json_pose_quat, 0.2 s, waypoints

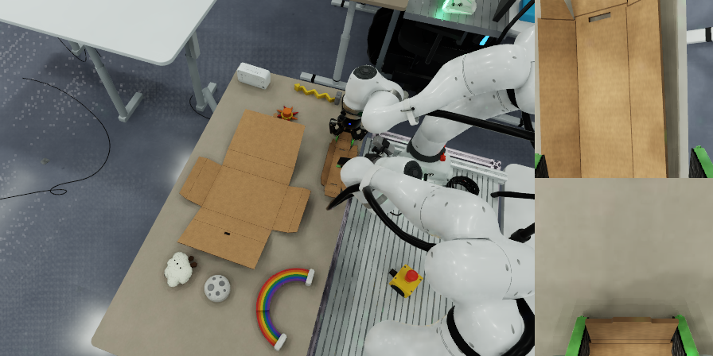R 302 -331 12, 0 -1 -100, -100 -3 0, 55. L 260 -183 40, 47 -40 -79, -87 -2 -50, 89. Camera 305 570 1169, 16 -48 -86, -95 -32 0
{"right": {"position": [0.302, -0.331, 0.012], "rotation": [0.003, 0.719, -0.695, 0.003], "gripper": 0.055}, "left": {"position": [0.260, -0.183, 0.040], "rotation": [0.037, -0.638, 0.698, -0.324], "gripper": 0.089}}

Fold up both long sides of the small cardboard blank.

{"right": {"gripper": 0.015}, "left": {"position": [0.267, -0.181, 0.031], "rotation": [0.040, -0.638, 0.696, -0.326]}}
